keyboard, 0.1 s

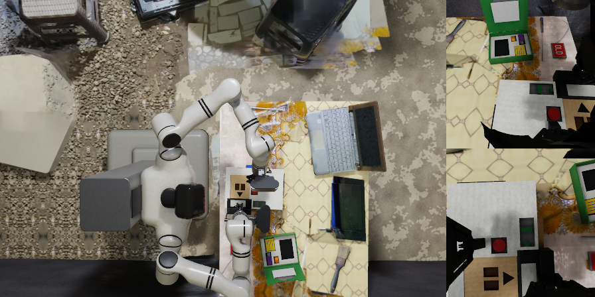R 46 1884 -298, 0 100 1, -4 1 -100, 22. L 117 1877 -191, 0 87 -50, -100 0 0, 0. Camera 1998, -1 100 -3, 100 1 0

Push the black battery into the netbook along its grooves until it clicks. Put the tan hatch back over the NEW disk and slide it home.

R> w4 x15 L> s1
